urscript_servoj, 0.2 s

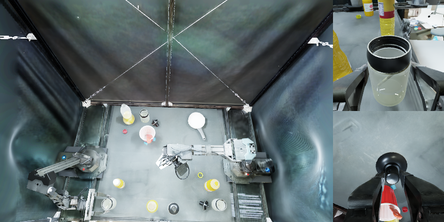R joints 0 18 -15 0 87 -131, -2 -16 190, 0 -1 -100, -67 74 -1, 21. L joints -103 25 53 -106 -85 13, -232 305 74, 1 -99 -15, -100 -1 -1, 62. Camera -221 8 1250, 44 -1 -90, 3 -100 2
servoj([0.0008, 0.3096, -0.2681, 0.0076, 1.5234, -2.2931]) # right
rq_move(175) # right
servoj([-1.8023, 0.4328, 0.9201, -1.8527, -1.4835, 0.2313]) # left
rq_move(19) # left

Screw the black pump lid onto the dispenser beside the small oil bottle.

rq_move(255) # right
servoj([-1.6730, 0.3966, 0.8518, -1.8637, -1.5213, 0.3221]) # left
rq_move(78) # left
